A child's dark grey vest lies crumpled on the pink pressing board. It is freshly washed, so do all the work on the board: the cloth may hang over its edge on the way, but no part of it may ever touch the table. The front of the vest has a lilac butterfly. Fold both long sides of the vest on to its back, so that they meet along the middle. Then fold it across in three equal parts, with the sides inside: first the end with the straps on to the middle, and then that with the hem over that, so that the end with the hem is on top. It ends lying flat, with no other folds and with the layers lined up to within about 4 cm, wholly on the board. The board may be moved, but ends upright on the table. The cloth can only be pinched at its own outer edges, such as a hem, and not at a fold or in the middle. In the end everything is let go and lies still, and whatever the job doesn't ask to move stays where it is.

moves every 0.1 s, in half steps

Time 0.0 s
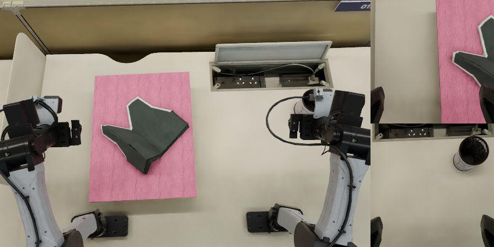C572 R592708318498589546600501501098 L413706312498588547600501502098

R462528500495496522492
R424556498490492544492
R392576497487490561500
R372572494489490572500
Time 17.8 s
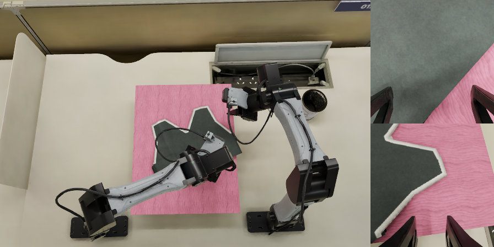C572 R538740342438578509505492600031 L518745298514593534588503453070

R395514551528440507500 L443454555523530489460
R420530534522454507500 L403464572528544493471
R441542525516466507500 L382462583532548498489
R465530514510478506500 L384466577534556500495
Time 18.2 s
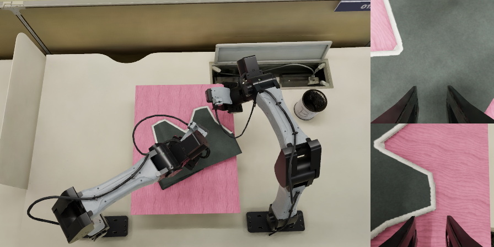C572 R527746347436577503483482597031 L503742310525588541581503442031

R478516509504486504500 L389474569532560503500
R484504505502492504500 L391478567532564505500
R484500505502494504500 L397478565534566504500
R484500505502494504500 L409484556532564502500
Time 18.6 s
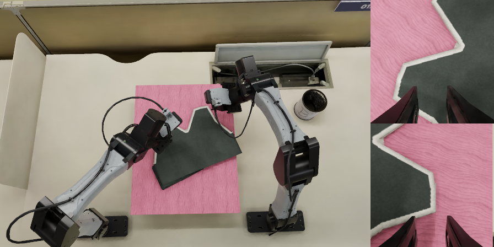C572 R526747347436577502480481596031 L483742324534583544567511427031

R484500505500496504500 L422490548532562502500
R488500505 L449506530528552499500
R492500504 L467518518524544499500
R496498502 L488512501518532501500
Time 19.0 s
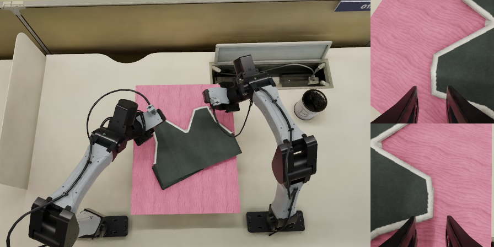C572 R524747348435576501479480596031 L473746330543579543551518416031

L496500500514522501500
L502492500510514500500
L498492502510508500500
L496492504508504500500
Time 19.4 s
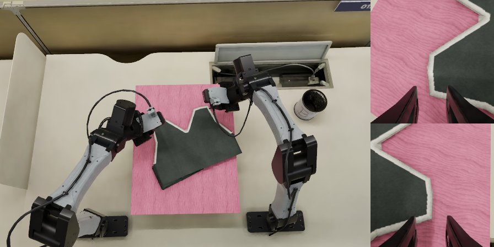C572 R524747348434575501479480596031 L474746330546578542546519413031

L496492504508504500500
L496492502506502500500
L498492500
L498492500
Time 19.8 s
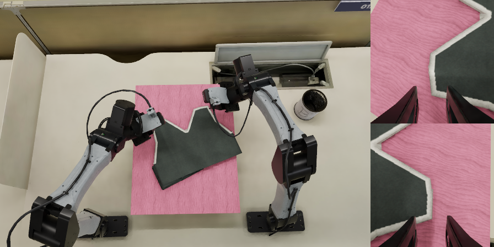C572 R524747348434575501479480596031 L474746330546578542545521413031

L498490500
L498490500
L500494500
hold
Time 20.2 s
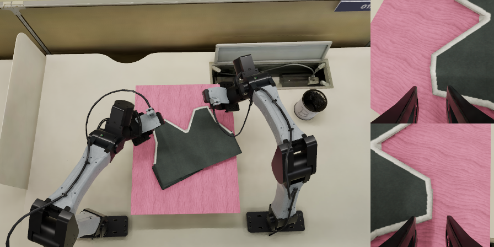C572 R524747348434575501479480596031 L473745330547577544545522413031

hold
hold
R490506498500498500500 L508508506
R478512497 L516514511500496500500
R468516495 L521522513
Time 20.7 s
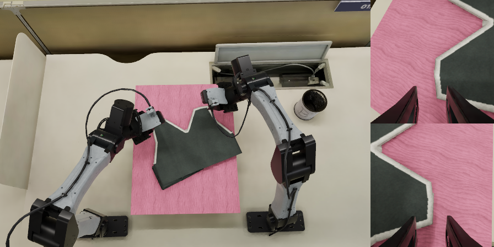C572 R522747348434575500477479595031 L474744332547575546546524414031

R468520495500498502500 L521534513494492502500
R482524495 L518542507492494504500
R496532496494502498500 L510542502492494504500
R502538494492504498500 L504542500494496504500
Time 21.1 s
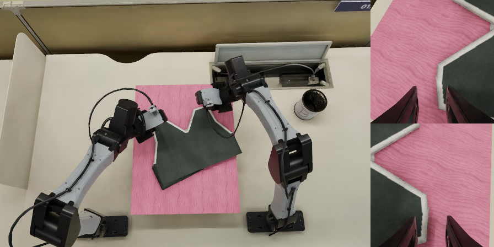C572 R518748348433574501476477594031 L476747334547575547548524415031

R504540496492504498500 L504542500494498504500
R504534494492502498500 L504536500492498504500
R504526492494502498500 L504528498494498504500
R504520492 L504522498494498504500
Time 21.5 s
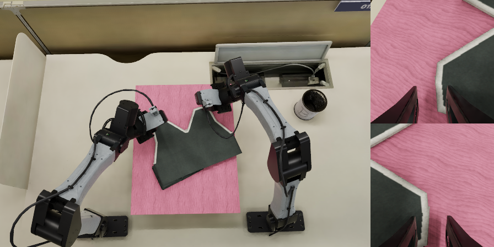C572 R518751349433575501477478595031 L476749334547575547548524415031

R506516492 L504520498494498504500
R504514492 L504518498494498504500
R504514492 L504518498494498504500
R504510494 L504516498
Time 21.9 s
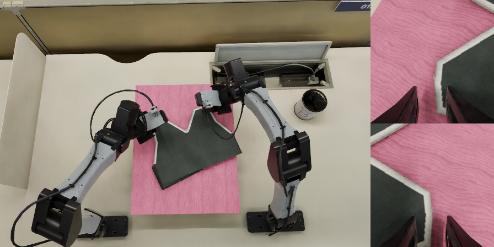C572 R518752348434575500477479595031 L476751334546576546548523415031

R504504496 L504510500
R504504498
R504502498
R506502498
